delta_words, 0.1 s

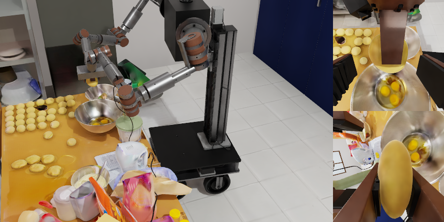R -407 1039 1820, 22 64 -74, -19 77 61, 19. L -403 1013 1789, -19 76 62, 96 0 29, 71. Base. Head 18 54. Camera 1282, 0 56 83, 100 0 0

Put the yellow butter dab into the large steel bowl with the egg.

R right 0 tipaway 0 close 2 L right 3 down 11 near 7 tipnear 3 ccw 1 tipright 2 open 1 B500500500
